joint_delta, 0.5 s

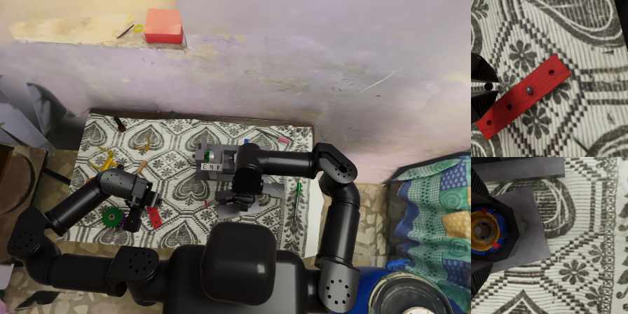R joints -89 -16 91 -105 62 -87 35, 287 -20 87, 0 0 -100, -100 4 0, 64. L joints -61 88 -76 -124 -45 -59 -54, 253 331 51, 4 -3 -100, 20 98 -2, 9. Camera 68 15 1243, 32 1 -95, 6 -100 1

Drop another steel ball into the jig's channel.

R500500500500500500500499 L494470511458470573518495
